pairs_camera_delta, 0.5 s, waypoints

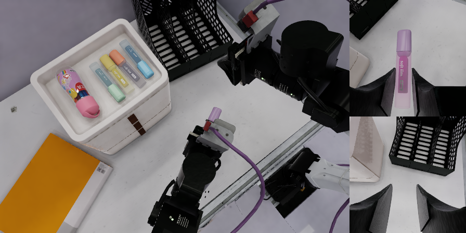R 120 -137 515, -59 -55 59, 75 -64 16, 36. L 84 40 574, 38 -72 59, 91 42 -7, 24. Camera 753, -1 -27 -96

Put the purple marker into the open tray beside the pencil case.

R: position x=+25 y=+7 z=-2 rotation rx=+3.1 ry=-4.2 rz=-1.1 | L: position x=-47 y=-34 z=-70 rotation rx=+3.1 ry=-3.5 rz=-12.3 grip=-24
